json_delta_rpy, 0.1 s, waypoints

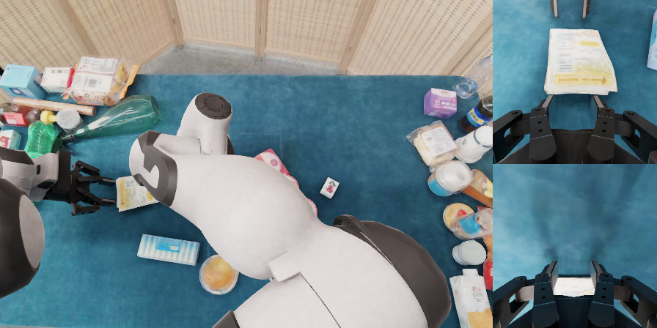R 518 202 27, -11 36 -93, -96 -28 0, 41. L 456 378 29, 17 -60 -78, -95 -30 2, 45. Camera 229 -21 845, 39 6 -92, 11 -99 -2

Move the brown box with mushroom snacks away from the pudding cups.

{"right": {"position": {"x": 3.8, "y": -9.2, "z": 6.4}, "rotation": {"roll": -4.5, "pitch": -1.5, "yaw": 0.5}, "grip": 0.49}, "left": {"position": {"x": -3.6, "y": 11.1, "z": -1.2}, "rotation": {"roll": -0.1, "pitch": -1.1, "yaw": -0.6}}}
